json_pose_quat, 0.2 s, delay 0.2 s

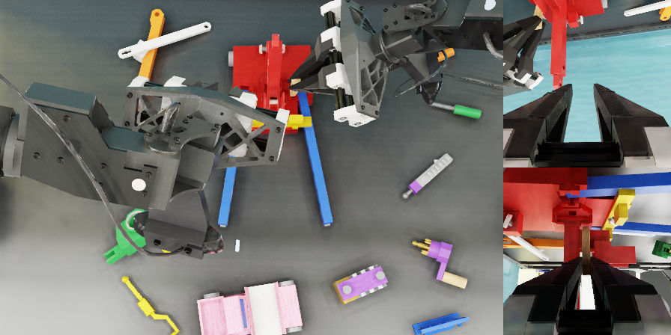R 164 -54 87, -8 72 -69, -99 -11 0, 6. L 92 35 210, 64 -14 -76, 22 98 0, 18. Camera -149 -10 780, 27 2 -96, 3 -100 -1
{"right": {"position": [0.164, -0.054, 0.087], "rotation": [0.260, -0.684, 0.615, 0.292], "gripper": 0.006}, "left": {"position": [0.092, 0.035, 0.210], "rotation": [0.345, 0.103, 0.932, -0.036], "gripper": 0.018}}

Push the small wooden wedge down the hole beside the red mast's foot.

{"right": {"position": [0.175, -0.048, 0.081], "rotation": [0.262, -0.667, 0.640, 0.278], "gripper": 0.000}, "left": {"position": [0.107, 0.030, 0.197], "rotation": [0.250, -0.040, 0.965, -0.064], "gripper": 0.019}}
